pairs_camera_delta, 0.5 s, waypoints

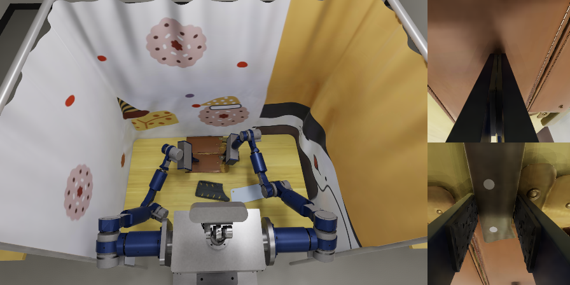R 69 89 1486, -25 39 89, -6 90 -42, 30. L -104 108 1472, 41 25 88, -3 -96 29, 0. Camera 1369, 1 -48 -88

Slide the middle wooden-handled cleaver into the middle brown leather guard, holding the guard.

R: position x=-2 y=-2 z=+0 rotation rx=+0.2 ry=+0.3 rz=+0.0 grip=+16 | L: position x=+0 y=+0 z=+0 rotation rx=-0.1 ry=+0.0 rz=+0.0
